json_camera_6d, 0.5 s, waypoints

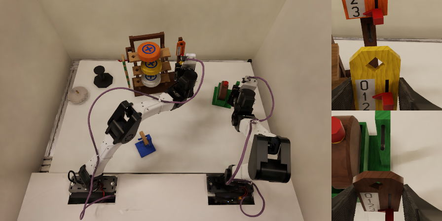R 354 -77 994, 23 -62 75, 97 23 -11, 40. L 83 -210 985, -4 -83 55, 100 -2 4, 40. Camera 964, 1 -50 -86
{"right": {"position": [0.354, -0.077, 0.994], "rotation": [0.106, -0.755, -0.647, 0.968, 0.228, -0.107], "gripper": 0.040}, "left": {"position": [0.083, -0.210, 0.985], "rotation": [0.025, -0.550, -0.835, 0.999, -0.016, 0.041], "gripper": 0.040}}

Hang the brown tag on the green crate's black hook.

{"right": {"position": [0.358, -0.076, 1.004], "rotation": [0.096, -0.785, -0.612, 0.970, 0.211, -0.119], "gripper": 0.038}, "left": {"position": [0.083, -0.211, 0.984], "rotation": [0.029, -0.546, -0.837, 0.999, -0.008, 0.040], "gripper": 0.038}}
